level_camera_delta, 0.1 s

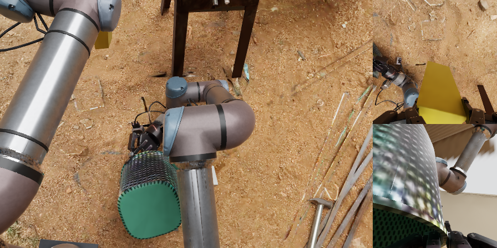R -97 1161 197, -59 -29 -75, -65 -38 66, 11. L -167 803 526, 26 96 7, -19 -2 98, 60. Camera 1307, 8 96 27, 100 -8 0

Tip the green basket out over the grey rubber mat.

R499495495498500500489 L500500500500500500460
